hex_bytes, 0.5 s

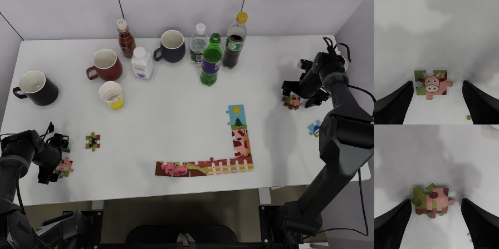R 391 830 403, 0 100 -1, 95 0 -32, 73. L -374 827 180, -1 100 2, 15 -2 99, 74. Camera 848, 2 94 35, 100 -2 0

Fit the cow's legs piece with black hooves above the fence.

80080C8117FB7F87F943980180280B800800800416
